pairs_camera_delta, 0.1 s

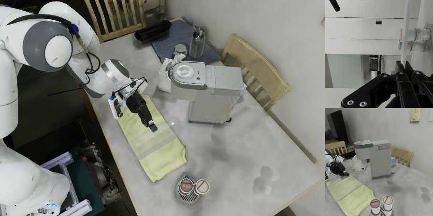R -33 79 800, 55 71 -44, -1 54 84, 7. Camera 888, 0 -52 -86

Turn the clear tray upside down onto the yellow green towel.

position x=-2 y=+5 z=+33 rotation rx=-1.2 ry=+2.5 rz=-0.2 grip=-6
